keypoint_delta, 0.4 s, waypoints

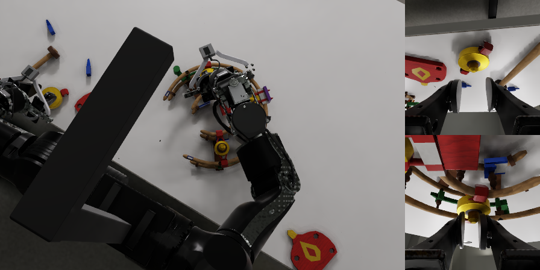R 20 1108 387, -20 81 54, -94 0 -35, 19. L -394 1133 348, 34 82 46, -80 0 59, 37. Camera 1193, 0 98 21, 100 0 0

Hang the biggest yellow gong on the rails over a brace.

R522500490539500496543500520 L500500500496500503504500498
